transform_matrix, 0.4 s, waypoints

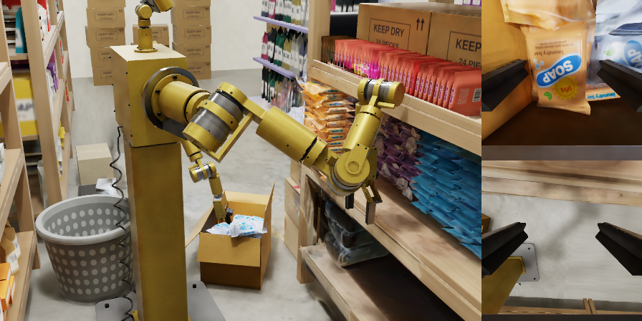R 437 -472 21, 3 0 -100, -3 -100 0, 91. L 375 444 -473, 24 12 -96, -50 -83 -23, 91. Camera -385 -1592 687, 35 87 -34, 93 -38 0
right matrix: 0.999 -0.028 0.032 0.437 -0.027 -1.000 -0.004 -0.472 0.032 0.003 -0.999 0.021; gripper: 0.091
left matrix: 0.829 -0.504 0.241 0.375 -0.542 -0.831 0.125 0.444 0.137 -0.234 -0.962 -0.473; gripper: 0.091

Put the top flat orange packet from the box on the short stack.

right matrix: 0.999 -0.027 0.032 0.437 -0.027 -1.000 -0.002 -0.472 0.032 0.002 -0.999 0.021
left matrix: 0.830 -0.503 0.241 0.375 -0.541 -0.831 0.130 0.446 0.135 -0.238 -0.962 -0.473; gripper: 0.030
